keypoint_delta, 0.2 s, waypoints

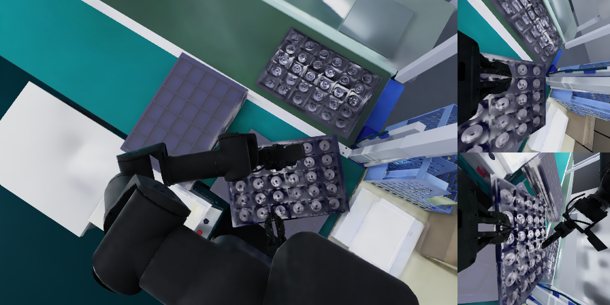R 160 958 -122, -6 51 85, 100 0 7, 6. L 244 948 93, 66 74 9, 12 2 -99, 5. Camera 1024, 0 99 11, 100 0 0

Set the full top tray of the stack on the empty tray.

R498510498505500500494500500 L500510497498500505500500495
